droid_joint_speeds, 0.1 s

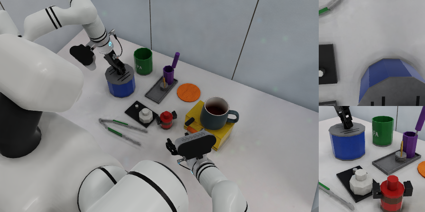R joints -13 101 -105 -97 -96 -45 109, 322 -138 91, 53 64 -56, 76 -64 -1, 57. L joints -52 -96 105 64 134 84 -18, 467 198 109, 26 -5 -96, 20 98 0, 36. Camera -61 -293 835, 51 30 -81, 51 -86 0

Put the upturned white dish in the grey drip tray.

[0.00, 0.00, 0.00, 0.00, 0.00, 0.00, 0.00, 0.08, -0.04, 0.15, -0.09, 0.35, -0.12, 0.36, -0.09, 0.41]
